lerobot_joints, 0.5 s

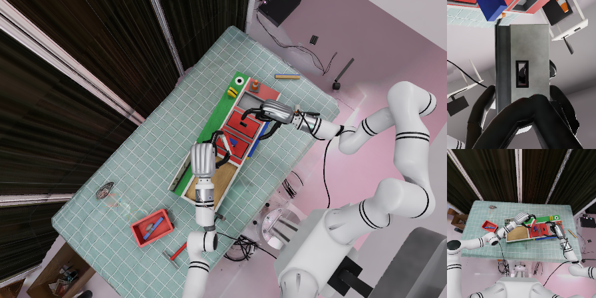R joints 29 -67 6 -110 -72 71 17, 410 -193 237, 20 95 -24, 93 -12 34, 84, tips -29 76 138, -43 146 153, -31 77 82, -45 76 74, -65 69 67. L joints -60 -92 -28 -78 86 41 -20, 447 -84 271, -32 -90 -30, 78 -43 46, 63, tips 24 85 130, 45 137 147, 39 79 96, 49 70 65, 58 73 48. Camera 351 26 1123, 10 -11 -99, -77 -63 -1
{"right_j1.pos": 29.4, "right_j2.pos": -66.8, "right_j3.pos": 6.3, "right_j4.pos": -109.6, "right_j5.pos": -72.0, "right_j6.pos": 71.3, "right_j7.pos": 17.3, "right_grip.pos": 81, "right_thumb_x.pos": -29.1, "right_thumb_y.pos": 75.7, "right_thumb_z.pos": 137.8, "right_index_x.pos": -42.8, "right_index_y.pos": 145.7, "right_index_z.pos": 153.2, "right_middle_x.pos": -30.6, "right_middle_y.pos": 76.6, "right_middle_z.pos": 82.2, "right_ring_x.pos": -44.6, "right_ring_y.pos": 76.2, "right_ring_z.pos": 73.8, "right_little_x.pos": -64.6, "right_little_y.pos": 69.5, "right_little_z.pos": 67.2, "left_j1.pos": -60.0, "left_j2.pos": -92.2, "left_j3.pos": -28.2, "left_j4.pos": -78.1, "left_j5.pos": 85.5, "left_j6.pos": 41.2, "left_j7.pos": -19.7, "left_grip.pos": 63, "left_thumb_x.pos": 24.4, "left_thumb_y.pos": 85.1, "left_thumb_z.pos": 129.9, "left_index_x.pos": 45.1, "left_index_y.pos": 136.7, "left_index_z.pos": 147.0, "left_middle_x.pos": 39.4, "left_middle_y.pos": 79.5, "left_middle_z.pos": 95.5, "left_ring_x.pos": 49.3, "left_ring_y.pos": 69.5, "left_ring_z.pos": 65.0, "left_little_x.pos": 58.3, "left_little_y.pos": 73.3, "left_little_z.pos": 48.3}

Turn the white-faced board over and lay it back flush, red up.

{"right_j1.pos": 31.5, "right_j2.pos": -78.7, "right_j3.pos": 12.6, "right_j4.pos": -107.7, "right_j5.pos": -65.7, "right_j6.pos": 72.8, "right_j7.pos": 14.7, "right_grip.pos": 86, "right_thumb_x.pos": -29.1, "right_thumb_y.pos": 75.8, "right_thumb_z.pos": 137.7, "right_index_x.pos": -42.9, "right_index_y.pos": 145.1, "right_index_z.pos": 153.3, "right_middle_x.pos": -30.6, "right_middle_y.pos": 76.6, "right_middle_z.pos": 82.2, "right_ring_x.pos": -44.6, "right_ring_y.pos": 76.2, "right_ring_z.pos": 73.8, "right_little_x.pos": -64.5, "right_little_y.pos": 69.5, "right_little_z.pos": 67.1, "left_j1.pos": -58.1, "left_j2.pos": -94.4, "left_j3.pos": -26.0, "left_j4.pos": -74.1, "left_j5.pos": 89.8, "left_j6.pos": 45.3, "left_j7.pos": -33.7, "left_grip.pos": 18, "left_thumb_x.pos": 24.4, "left_thumb_y.pos": 85.0, "left_thumb_z.pos": 130.0, "left_index_x.pos": 45.1, "left_index_y.pos": 136.5, "left_index_z.pos": 147.0, "left_middle_x.pos": 39.4, "left_middle_y.pos": 79.5, "left_middle_z.pos": 95.5, "left_ring_x.pos": 49.1, "left_ring_y.pos": 69.5, "left_ring_z.pos": 64.8, "left_little_x.pos": 58.3, "left_little_y.pos": 73.3, "left_little_z.pos": 48.3}
